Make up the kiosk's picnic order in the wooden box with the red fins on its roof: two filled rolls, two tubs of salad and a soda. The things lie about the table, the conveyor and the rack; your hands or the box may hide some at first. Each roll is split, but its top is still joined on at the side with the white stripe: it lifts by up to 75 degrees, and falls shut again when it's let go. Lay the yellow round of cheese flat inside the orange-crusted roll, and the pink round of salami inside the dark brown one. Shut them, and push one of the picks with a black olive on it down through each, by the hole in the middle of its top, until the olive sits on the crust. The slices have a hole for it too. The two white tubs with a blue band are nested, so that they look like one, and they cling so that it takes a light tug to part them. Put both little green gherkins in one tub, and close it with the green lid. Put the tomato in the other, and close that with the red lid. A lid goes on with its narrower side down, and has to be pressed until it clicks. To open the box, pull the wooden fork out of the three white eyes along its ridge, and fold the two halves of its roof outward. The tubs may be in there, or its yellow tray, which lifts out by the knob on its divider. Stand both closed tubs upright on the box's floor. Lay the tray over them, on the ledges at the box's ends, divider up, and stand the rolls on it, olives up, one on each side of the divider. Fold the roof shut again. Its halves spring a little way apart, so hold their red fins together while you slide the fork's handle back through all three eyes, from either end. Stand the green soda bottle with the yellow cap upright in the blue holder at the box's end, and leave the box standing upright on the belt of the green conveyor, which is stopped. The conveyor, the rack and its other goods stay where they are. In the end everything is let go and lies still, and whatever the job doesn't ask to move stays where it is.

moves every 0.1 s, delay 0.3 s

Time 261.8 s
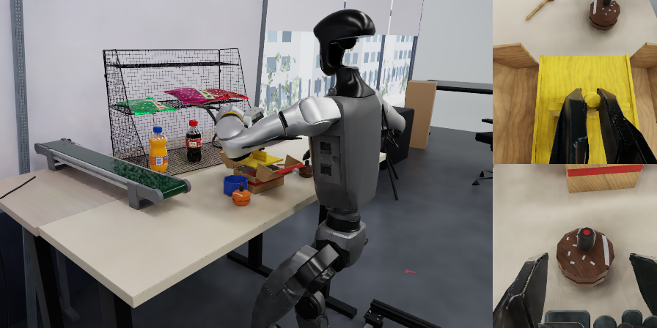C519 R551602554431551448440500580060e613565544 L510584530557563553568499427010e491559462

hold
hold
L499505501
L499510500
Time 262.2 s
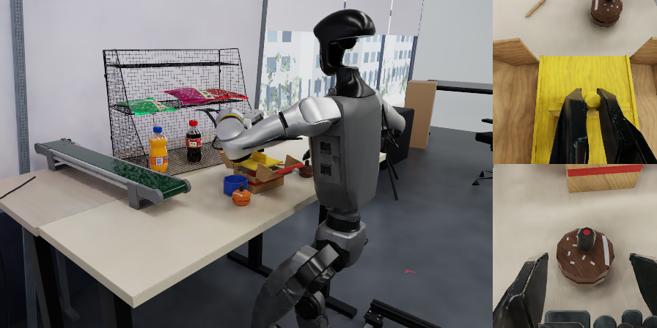C519 R551602554431551448440500580060e613565544 L510586530557563553568500427010e491560462

L500512500
L500511500
L500506500
L499503500
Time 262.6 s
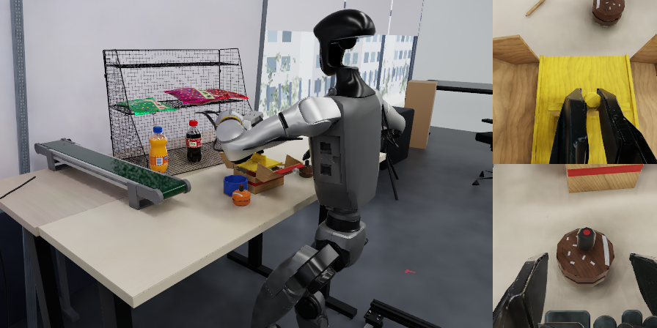C519 R551602554431551448440500580060e613565544 L510587531557563553568500427010e491560462

hold
hold
hold
hold
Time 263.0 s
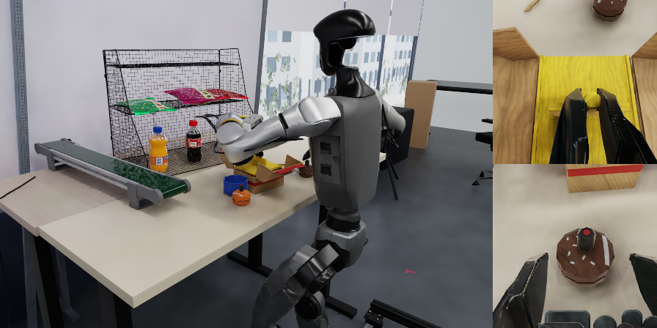C519 R551602554431551448440500580060e613565544 L509589531557563553568500427010e492561462

L501500498
L502500496
L502499495
L501498495
L501498497
L501498499
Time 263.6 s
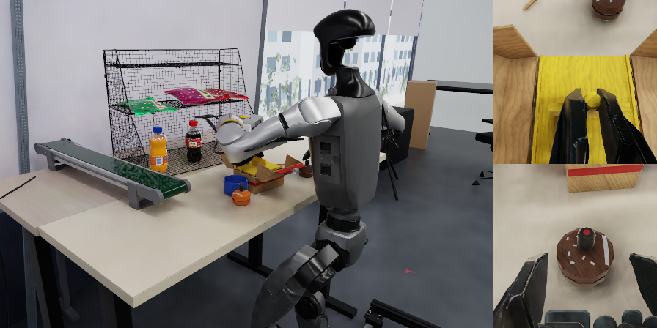C519 R551602554431551448440500580060e613565544 L510590530557563553568500427010e492562461

hold
hold
hold
hold
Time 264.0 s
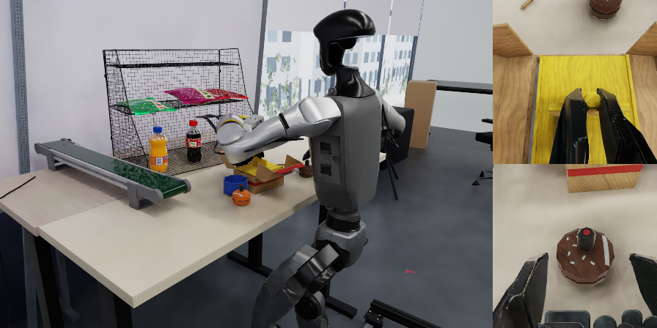C519 R551602554431551448440500580060e613565544 L510589529557563553568500427010e492561460

hold
hold
hold
L499500502
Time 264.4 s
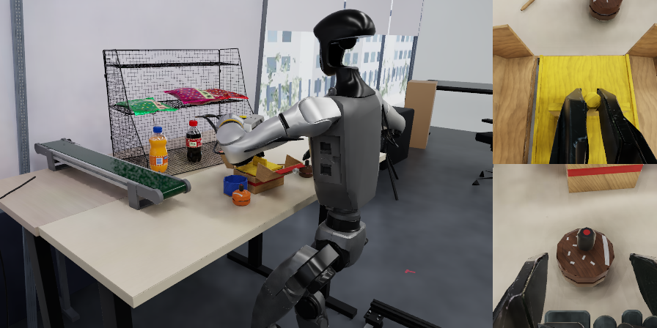C519 R551602554431551448440500580060e613565544 L510589529557563553568500427010e492561460

L499501504
L499501504
L499501503
hold
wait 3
